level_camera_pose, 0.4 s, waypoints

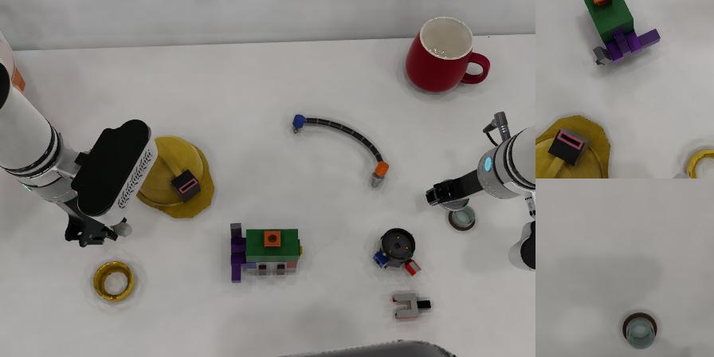R 242 696 309, -5 96 26, -98 1 -22, 43. L -192 680 259, 13 99 1, -40 6 -91, 16. Camera 775, 0 90 43, 100 0 0
R561674327495596526402501478043 L452670315513599501460506409016

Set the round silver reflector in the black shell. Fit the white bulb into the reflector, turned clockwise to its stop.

R550671319496596526401500485032 L461666313526597499469508405001
